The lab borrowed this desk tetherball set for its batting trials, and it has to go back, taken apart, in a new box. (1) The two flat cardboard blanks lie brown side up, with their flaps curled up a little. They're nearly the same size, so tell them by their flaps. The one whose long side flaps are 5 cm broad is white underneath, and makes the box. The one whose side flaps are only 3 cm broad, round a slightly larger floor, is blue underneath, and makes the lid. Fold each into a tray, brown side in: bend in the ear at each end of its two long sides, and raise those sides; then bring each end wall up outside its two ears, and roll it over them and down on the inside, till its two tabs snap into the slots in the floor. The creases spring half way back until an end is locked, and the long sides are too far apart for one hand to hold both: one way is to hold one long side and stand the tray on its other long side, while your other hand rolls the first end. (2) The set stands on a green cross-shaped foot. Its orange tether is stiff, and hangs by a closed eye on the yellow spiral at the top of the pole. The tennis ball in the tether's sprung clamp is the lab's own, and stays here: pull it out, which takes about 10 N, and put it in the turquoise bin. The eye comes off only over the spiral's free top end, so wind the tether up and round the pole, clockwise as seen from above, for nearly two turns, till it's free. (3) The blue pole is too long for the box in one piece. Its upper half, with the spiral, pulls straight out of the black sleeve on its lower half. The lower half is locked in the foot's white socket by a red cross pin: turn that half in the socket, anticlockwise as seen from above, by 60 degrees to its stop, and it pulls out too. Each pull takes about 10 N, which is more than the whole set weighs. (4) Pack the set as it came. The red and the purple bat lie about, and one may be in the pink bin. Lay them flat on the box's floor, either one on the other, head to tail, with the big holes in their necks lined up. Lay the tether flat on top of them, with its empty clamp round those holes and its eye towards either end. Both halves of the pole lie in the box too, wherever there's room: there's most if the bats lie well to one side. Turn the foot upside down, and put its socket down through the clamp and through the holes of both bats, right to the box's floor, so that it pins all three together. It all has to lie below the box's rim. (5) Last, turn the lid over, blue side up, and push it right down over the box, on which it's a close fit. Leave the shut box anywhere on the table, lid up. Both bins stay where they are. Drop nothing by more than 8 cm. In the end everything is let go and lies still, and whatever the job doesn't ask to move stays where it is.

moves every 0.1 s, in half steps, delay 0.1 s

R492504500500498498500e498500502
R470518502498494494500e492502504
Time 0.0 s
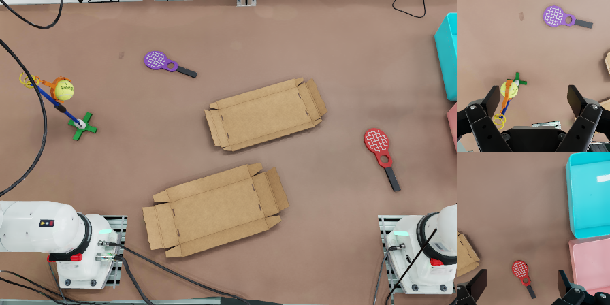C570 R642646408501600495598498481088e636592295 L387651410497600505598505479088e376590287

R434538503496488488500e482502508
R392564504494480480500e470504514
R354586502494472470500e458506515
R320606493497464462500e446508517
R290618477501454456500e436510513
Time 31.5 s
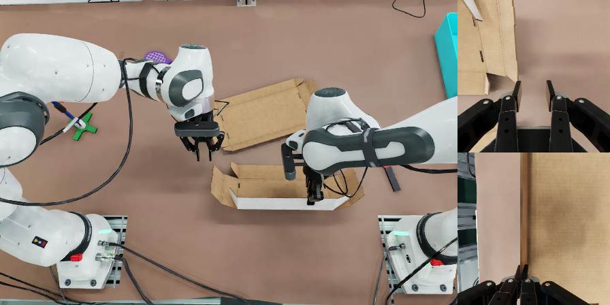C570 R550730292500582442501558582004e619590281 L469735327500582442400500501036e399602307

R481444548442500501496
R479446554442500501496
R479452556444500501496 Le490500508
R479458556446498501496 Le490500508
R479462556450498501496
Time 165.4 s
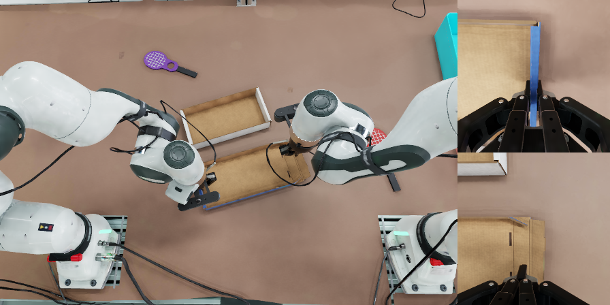C570 R543740336501600504596498527000e614593289 L463756309500600500405500470010e393599305

R467536566490496500500
R465536578492496500500
R471536564494496500500
R471550564494496500500
R471564566494494500500
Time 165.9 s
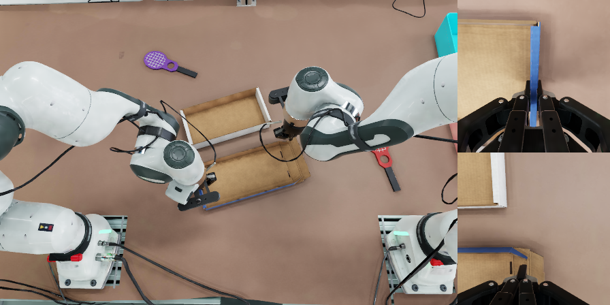C570 R540741349500600502597499526000e612596297 L463756309500600500405500470010e393599305

R475562552494494500500
R482576530494494500500
R488588508494494500500
R494574482496494500500
R494558468
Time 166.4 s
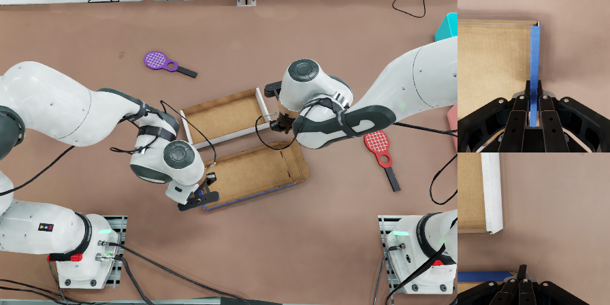C570 R538748356501600501596498526000e608601305 L463756309500600500405500470010e393599305

R495540450
R495530434
R487526424
R479520422
R485514440
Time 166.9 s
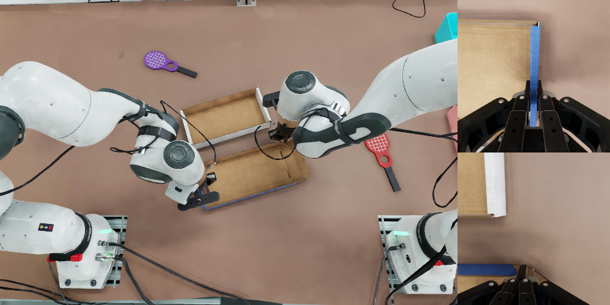C570 R537752350502600500596499528000e606603306 L463756309500600500405500470010e393599305

R491512456
R506488472 L504498502
R516466480 L506498502
R542452477498500510500 L506498502
R568446469494500514500 L506498502
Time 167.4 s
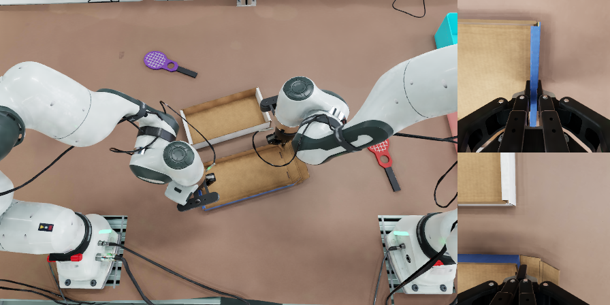C570 R535749347501600501596499528000e607601303 L462757308500600500405500470010e393599305

R570460467494500514500 L506498502
R574476467494500516500 L504498502
R571490463494500518500
R569498461494498522500
R573500463496498522500
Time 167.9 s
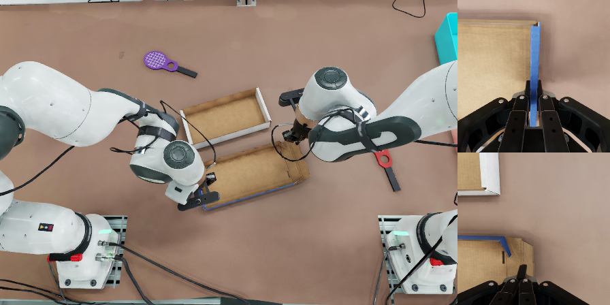C570 R546741344493600496596508527000e616594294 L463756309500600500405500470010e393599305

R554502473500498516500
R552498477500500514500
R546498479500500514500
R544498481500500514500
R536500487502500510500
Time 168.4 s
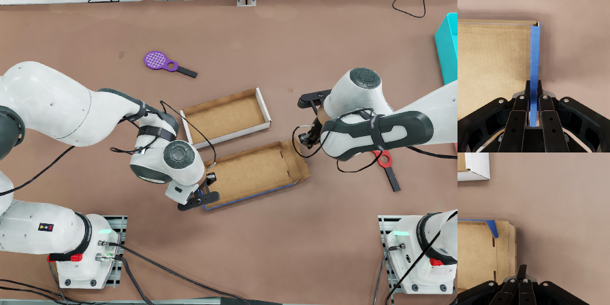C570 R555740340483598492594518527000e620591286 L463756309500600500405500470010e393599305

R534502488504502508500
R530502488502502508500
R530502488502500508500
R532502490502500506500
R532502490502502506500
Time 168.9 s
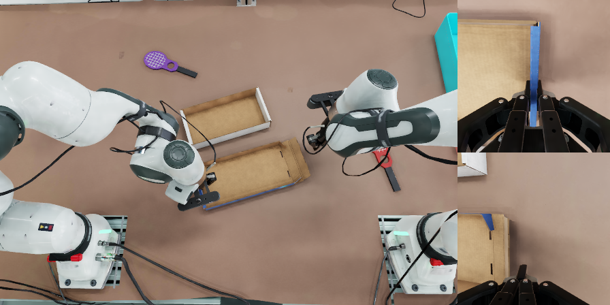C570 R559740339479597492593523527000e622590282 L463756309500600500405500470010e393599305

R532502490502502506500
R530502490502502506500
R526502492
R520502492
R516504494
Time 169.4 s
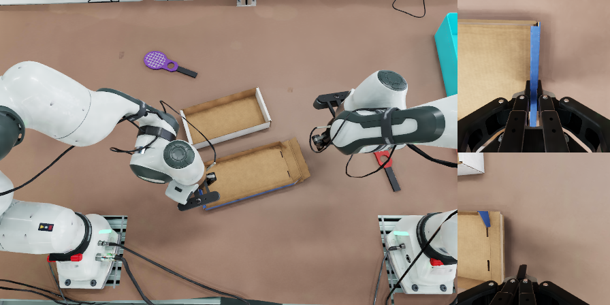C570 R562739338476597492593525527000e623589280 L463756309500600500405500470010e393599305

R514504494
R514506494
R514506494
R512504494
R508502498
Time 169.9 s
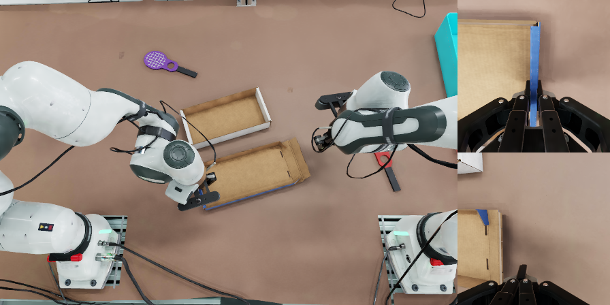C570 R564740337476597492593526527000e623589279 L463756309500600500405500470010e393599305

hold
hold
hold
hold
R496502498
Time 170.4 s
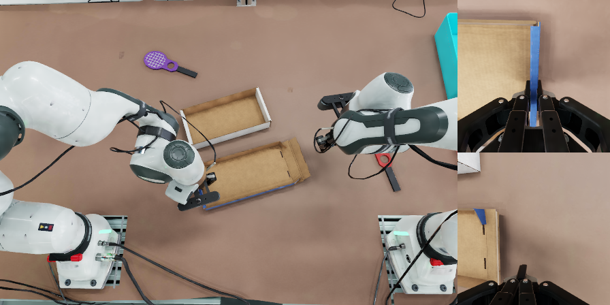C570 R565740338475597493593526527000e623589278 L463756309500600500405500470010e393599305

R496502498
R496502498
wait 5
R488506474500500494500
R477508446502500486500
R475508442502500486500
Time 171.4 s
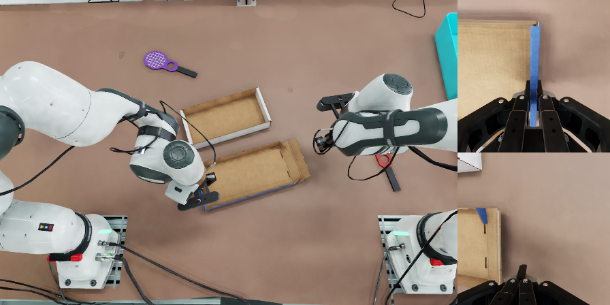C570 R564740336476597493593525527000e623589278 L463756308500600500405500470010e393599305

R471510430506498480500
R473508428508498478500
R483506442506500480500
R481504438508500480500
R479504434508500478500
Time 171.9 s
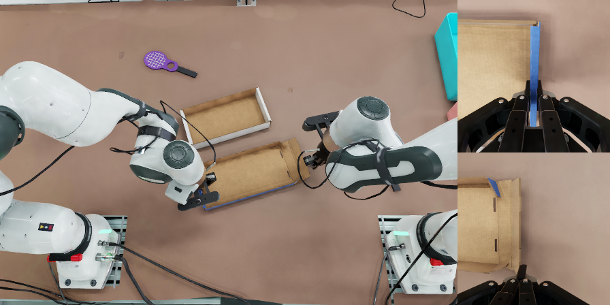C570 R557742322486599494595515528000e621589275 L463756308500600500405500470010e393599305

R483502446508500482500
R481510442508500482500
R481520440508498480500
R487526456506500484500
R488532470500500490500
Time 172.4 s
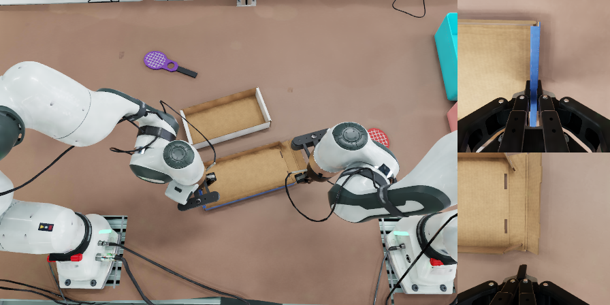C570 R553743311496600500596504529000e620589273 L463756308500600500405500470010e393599305

R492538488496500494500
R492540500
R488542504
R486542506
R482540506
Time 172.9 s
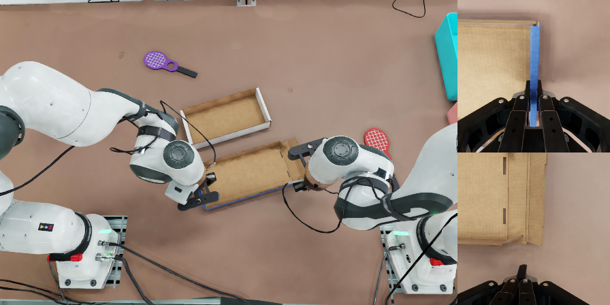C570 R553748307500600501595499530000e617590279 L463756308500600500405500470010e393599305

R480540504
R480530502
R480522500
R482514500
R482508502
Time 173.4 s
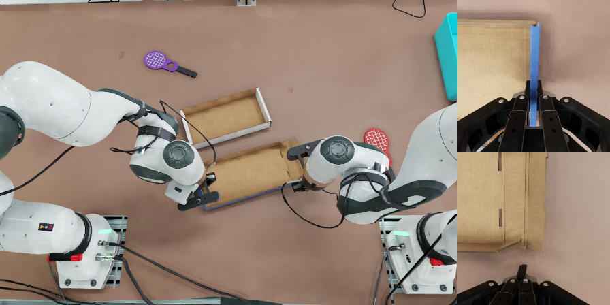C570 R553753308500600499596500529000e615592287 L463756308500600500405500470010e393599305

R480506514
R478506524
R478508530
R478510532
R478512532
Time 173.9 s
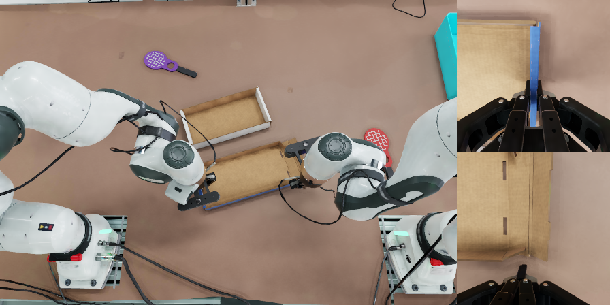C570 R550752311499600500596501529000e614593289 L463756308500600500405500470010e393599305

R478512532
R474512528
R470510524
R466508522
R464508519
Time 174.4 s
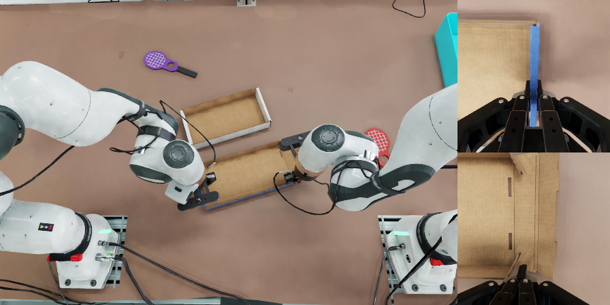C570 R547753315498600499596502529000e613594293 L463756309500600500405500470010e393599305

R472508516
R480508510
R484508506
R490508504
R502486506
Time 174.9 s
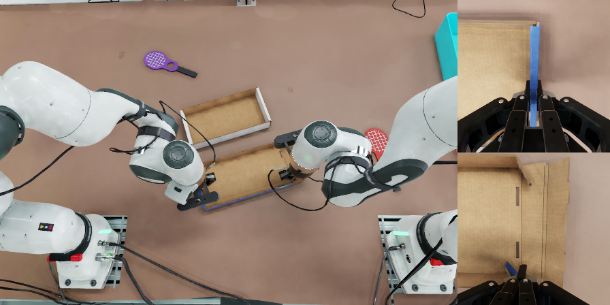C570 R543753317499600499596502529000e612595295 L462757308500600499405500470010e393599305

R512462508
R522454516500500500500
R532448526500500502500
R546448535502498504500
R556452533502498504500
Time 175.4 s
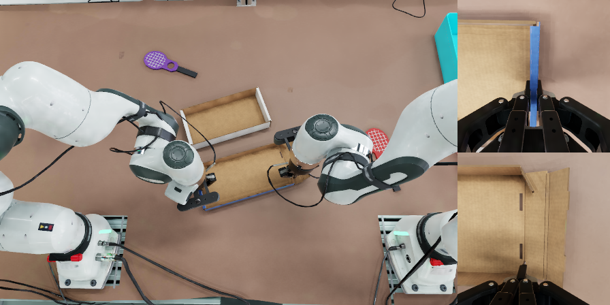C570 R543749319497600497596504528000e614594293 L463756308501600499404500470010e393599305

R565460539502498508500
R571466545502498510500
R575472553502498514500
R573476557502498516500
R569478557502498516500
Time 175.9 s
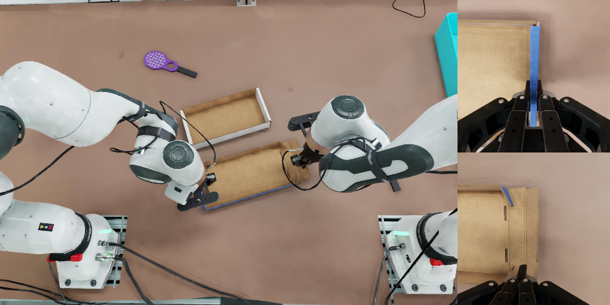C570 R551744326489599493595512528000e618591285 L463756308501600499404500470010e393599305

R563480551502500514500
R553482543502500512500
R542486527502500508500
R536486519502498506500
R534486514
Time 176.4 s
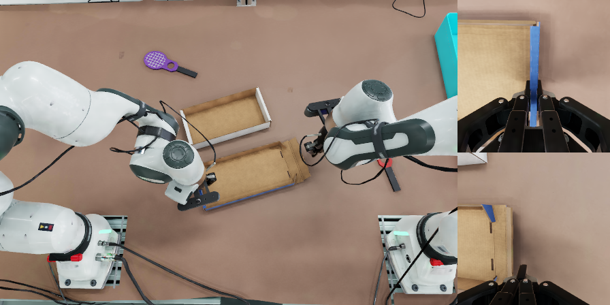C570 R558742334480598493594521527000e621590282 L463756308501600499404501470010e393599305

R534484514500498504500
R534484514500500506500
R534484514500500506500
R532484514500500506500
R530484512
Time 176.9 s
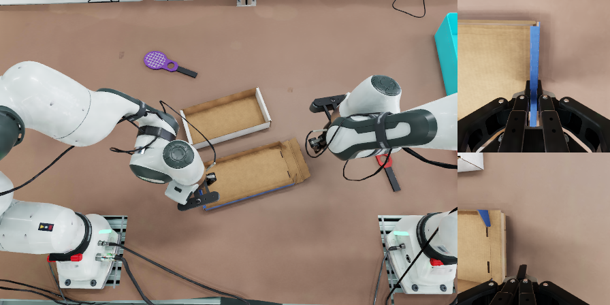C570 R561742337477597493593524527000e621590282 L463756308501600499404501470010e393599305

R526484506
R520484502
R516484498
R516486498
R516486498
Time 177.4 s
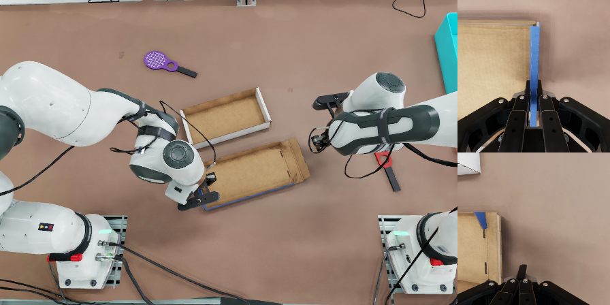C570 R562741338477597493593525527000e622589282 L463756308501600499405501470010e393599305

R516486498
R516488498
R512492498
R506496496
hold
